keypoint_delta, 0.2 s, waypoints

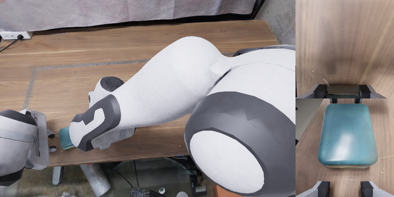R -190 701 255, -35 93 -13, -33 1 94, 39. L -349 700 201, 35 93 11, -32 1 95, 38. Camera 736, 1 87 49, 100 -1 0

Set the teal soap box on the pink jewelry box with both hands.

R499516500501500497498499505 L500515502498500506501501497
